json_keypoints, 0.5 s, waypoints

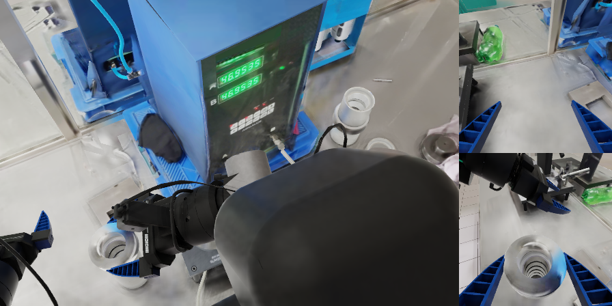R 305 160 204, 29 81 -50, 94 -34 0, 81. L 444 321 171, 80 -21 -57, -25 -97 0, 102. Camera 15 81 955, 43 -22 -88, -45 -89 0
{"right": {"points": [269.5, 62.4, 264.7, 257.0, 177.1, 204.4, 352.3, 142.5, 204.0]}, "left": {"points": [348.0, 345.3, 238.8, 428.4, 261.5, 170.7, 459.0, 379.8, 170.8]}}

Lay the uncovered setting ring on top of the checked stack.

{"right": {"points": [269.6, 62.8, 247.5, 276.9, 170.5, 186.8, 333.8, 149.7, 187.0]}}
